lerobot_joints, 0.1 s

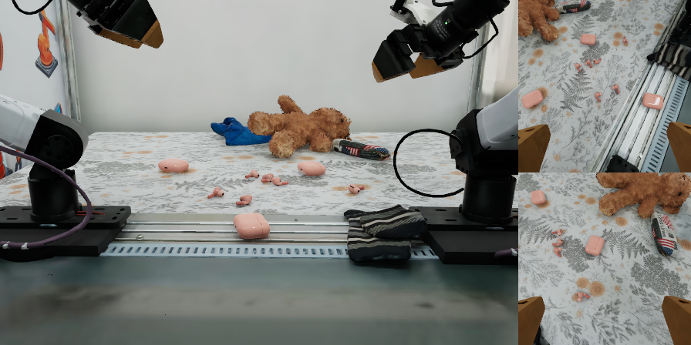R joints 4 33 41 -53 -27 -26, 187 -221 213, 60 49 -63, 64 -77 1, 93. L joints -74 28 59 -74 -13 -9, 71 182 269, 38 -64 -67, -86 -51 0, 93. Camera -617 -5 263, 96 3 -27, 3 -100 0
{"right_j1.pos": 4.1, "right_j2.pos": 32.9, "right_j3.pos": 41.4, "right_j4.pos": -53.3, "right_j5.pos": -26.5, "right_j6.pos": -25.7, "right_grip.pos": 100, "left_j1.pos": -74.4, "left_j2.pos": 27.5, "left_j3.pos": 58.7, "left_j4.pos": -74.0, "left_j5.pos": -13.1, "left_j6.pos": -9.5, "left_grip.pos": 100}

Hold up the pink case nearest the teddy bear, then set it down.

{"right_j1.pos": 3.0, "right_j2.pos": 36.0, "right_j3.pos": 40.5, "right_j4.pos": -49.7, "right_j5.pos": -29.0, "right_j6.pos": -33.5, "right_grip.pos": 100, "left_j1.pos": -52.9, "left_j2.pos": 29.6, "left_j3.pos": 51.7, "left_j4.pos": -63.5, "left_j5.pos": 4.0, "left_j6.pos": 6.3, "left_grip.pos": 100}
